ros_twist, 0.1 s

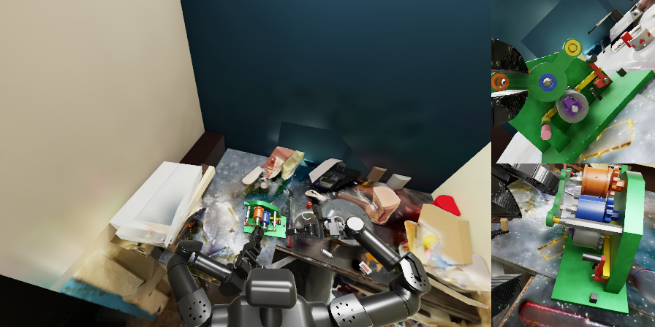R 392 -175 149, 17 68 -71, 6 -72 -69, 69. L 429 -3 150, 91 -34 -22, 9 70 -71, 19. Camera -75 76 1192, 70 -1 -71, -2 -100 0

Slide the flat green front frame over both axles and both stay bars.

right_twist: {linear: {x: 0.000, y: 0.000, z: 0.000}, angular: {x: 0.00, y: 0.00, z: 0.00}}
right_gripper: {position: 0.070}
left_twist: {linear: {x: 0.012, y: -0.002, z: 0.000}, angular: {x: 0.00, y: 0.00, z: 0.00}}
left_gripper: {position: 0.000}
